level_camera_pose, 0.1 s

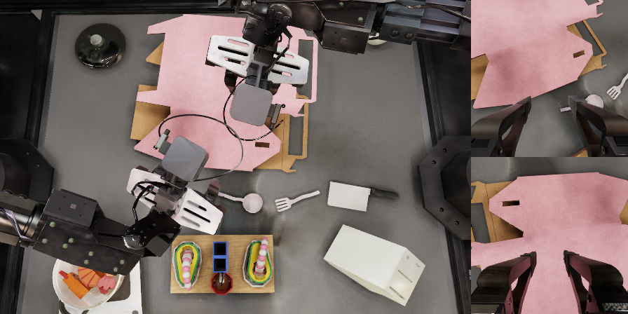R 10 546 252, -19 98 -7, -97 -18 16, 30. L -69 580 113, 29 78 56, 89 0 -46, 47. Camera 698, -1 97 24, 100 1 0
R502637313481598493403482516030 L483645278529578556589500454047

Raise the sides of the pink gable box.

R502637321479598495403480516030 L484646279524577559593500462048
